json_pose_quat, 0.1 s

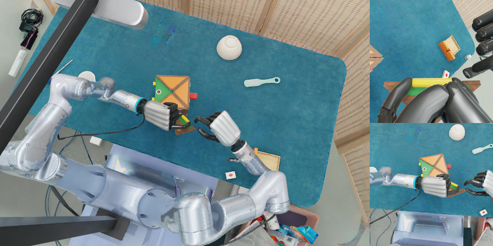R 295 -136 266, -26 89 -36, 36 44 82, 27, tips -21 90 117, -41 112 145, -39 76 93, -50 75 74, -64 75 60. L 310 -84 242, 23 -73 -64, -49 -66 57, 51, tips 14 88 129, 34 127 151, 30 72 85, 43 78 70, 57 75 56. Camera 7 -193 1224, 28 10 -95, 34 -94 0
{"right": {"position": [0.295, -0.136, 0.266], "rotation": [0.213, -0.082, -0.821, -0.523], "gripper": 0.027, "thumb": [-0.021, 0.090, 0.117], "index": [-0.041, 0.112, 0.145], "middle": [-0.039, 0.076, 0.093], "ring": [-0.050, 0.075, 0.074], "little": [-0.064, 0.075, 0.060]}, "left": {"position": [0.310, -0.084, 0.242], "rotation": [0.367, 0.886, -0.191, 0.208], "gripper": 0.051, "thumb": [0.014, 0.088, 0.129], "index": [0.034, 0.127, 0.151], "middle": [0.030, 0.072, 0.085], "ring": [0.043, 0.078, 0.070], "little": [0.057, 0.075, 0.056]}}

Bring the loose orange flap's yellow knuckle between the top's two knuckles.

{"right": {"position": [0.295, -0.137, 0.266], "gripper": 0.032}, "left": {"position": [0.308, -0.092, 0.244], "rotation": [0.370, 0.882, -0.204, 0.209], "gripper": 0.003, "ring": [0.043, 0.079, 0.070]}}
